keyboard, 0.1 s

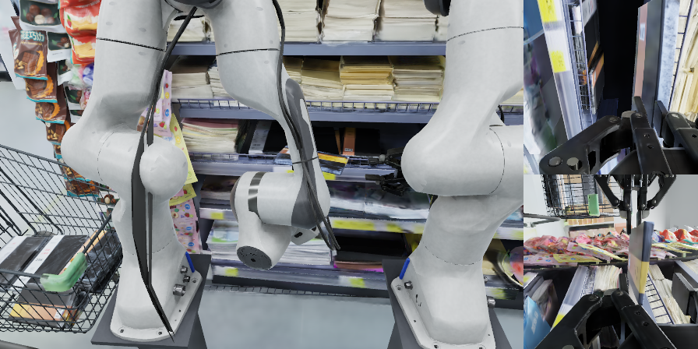R 254 562 774, -99 -3 16, 4 -100 7, 46. L 89 554 770, 38 9 92, 4 -100 8, 13. Camera 700, -3 59 81, 100 5 0

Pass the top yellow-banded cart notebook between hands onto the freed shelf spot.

L> x13
